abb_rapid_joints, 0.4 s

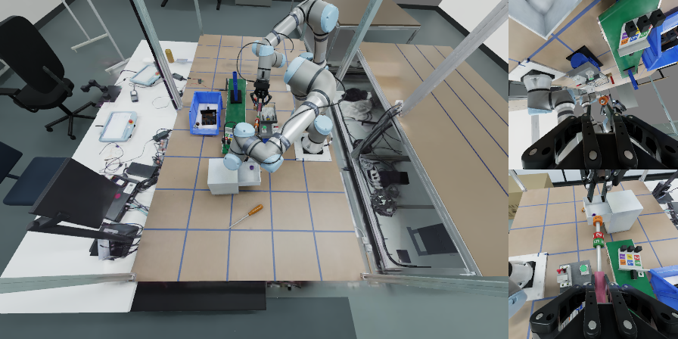R joints 132 -67 85 -133 -72 -36, 397 284 265, 7 49 -87, 99 -14 0, 20. L joints -43 -116 -76 -143 70 5, 424 499 294, -33 -86 -38, 87 -43 23, 35. Camera 461 1142 1032, -4 -49 -87, -100 0 5
T_ROB_R: MoveAbsJ [132.2,-66.7,85.3,-132.5,-71.9,-35.6], vmax, fine, tool0;
T_ROB_R: g_MoveTo 20.4;
T_ROB_L: MoveAbsJ [-42.5,-116.4,-76.3,-143.3,69.9,5.4], vmax, fine, tool0;
T_ROB_L: g_MoveTo 34.6;

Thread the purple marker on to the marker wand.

T_ROB_R: g_MoveTo 0.3;
T_ROB_L: MoveAbsJ [-44.5,-115.3,-75.6,-135.3,75.7,13.0], vmax, fine, tool0;
T_ROB_L: g_MoveTo 35.1;
